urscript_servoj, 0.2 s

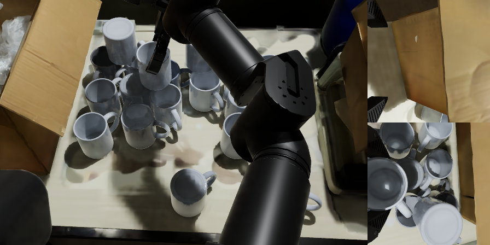R joints -78 -25 68 -60 -4 40 82, 625 -115 173, 4 34 -94, 99 -10 0, 83. L joints 61 9 49 -155 30 38 -33, 265 336 137, 78 -24 -58, -28 -96 3, 108. Camera -2 -200 862, 54 1 -84, 1 -100 -1
servoj([-1.3694, -0.4362, 1.1809, -1.0548, -0.0707, 0.6899, 1.4290]) # right
rq_move(60) # right
servoj([1.0665, 0.1641, 0.8519, -2.6971, 0.5245, 0.6621, -0.5772]) # left
rq_move(0) # left

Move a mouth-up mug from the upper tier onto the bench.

servoj([-1.3733, -0.4510, 1.1786, -1.0809, -0.0709, 0.7032, 1.4370]) # right
rq_move(89) # right
